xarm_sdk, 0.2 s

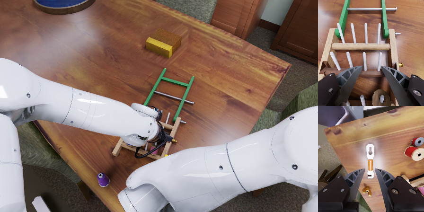R 233 35 53, 14 -11 -98, 60 80 0, 25. L 482 143 34, 42 -3 -91, -7 -100 0, 46. Camera 84 6 804, 56 18 -81, 30 -95 0
right.set_servo_cartesian([232.9, 34.5, 53.2, 180.0, 10.2, 143.4])
right.set_gripper_position(256)
left.set_servo_cartesian([482.3, 142.8, 34.5, 180.0, -25.1, -4.1])
left.set_gripper_position(472)

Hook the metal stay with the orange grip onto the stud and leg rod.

right.set_servo_cartesian([235.0, 33.4, 52.2, 180.0, 10.5, 143.5])
right.set_gripper_position(263)
left.set_servo_cartesian([482.1, 142.9, 34.2, 180.0, -25.2, -4.1])
left.set_gripper_position(471)
